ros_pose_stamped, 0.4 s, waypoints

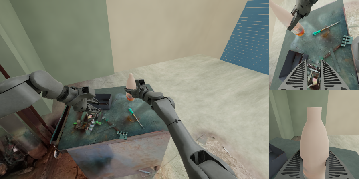R 751 54 134, 83 44 -34, 47 -88 0, 78. L 521 241 149, 47 -33 -82, -88 -24 -41, 44. Base. Camera 54 24 622, 81 0 -59, 0 -100 0
right_pose: {position: {x: 0.7510, y: 0.0543, z: 0.1336}, orientation: {x: -0.795, y: -0.196, z: -0.557, w: 0.139}}
right_gripper: {position: 0.0782}
left_pose: {position: {x: 0.5206, y: 0.2414, z: 0.1487}, orientation: {x: -0.729, y: 0.614, z: -0.301, w: 0.027}}
left_gripper: {position: 0.0444}
base: {forward: 0.0000, left: 0.0000, turn_left: 0.000}

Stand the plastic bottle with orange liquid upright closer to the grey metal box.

right_pose: {position: {x: 0.7520, y: 0.0549, z: 0.1182}, orientation: {x: -0.794, y: -0.197, z: -0.559, w: 0.138}}
right_gripper: {position: 0.1178}
left_pose: {position: {x: 0.5207, y: 0.2415, z: 0.1486}, orientation: {x: -0.729, y: 0.614, z: -0.301, w: 0.027}}
left_gripper: {position: 0.0448}
base: {forward: -0.0001, left: 0.0000, turn_left: 0.000}
